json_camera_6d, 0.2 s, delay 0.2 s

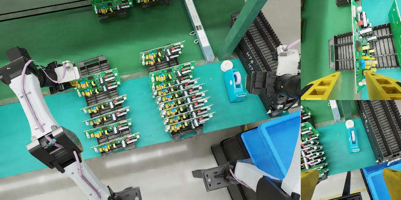R 355 -56 680, -1 -18 98, 100 -1 1, 94. L -287 -85 839, 50 -13 86, 26 97 -1, 33. Camera 939, 0 -31 -95
{"right": {"position": [0.355, -0.056, 0.680], "rotation": [-0.004, -0.983, -0.181, 1.000, -0.005, 0.005], "gripper": 0.094}, "left": {"position": [-0.287, -0.085, 0.839], "rotation": [0.826, -0.222, -0.517, 0.256, 0.967, -0.006], "gripper": 0.033}}

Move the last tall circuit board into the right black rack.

{"right": {"position": [0.355, -0.056, 0.680], "rotation": [-0.003, -0.983, -0.182, 1.000, -0.004, 0.005], "gripper": 0.094}, "left": {"position": [-0.282, -0.092, 0.851], "rotation": [0.798, -0.249, -0.549, 0.269, 0.962, -0.045], "gripper": 0.034}}
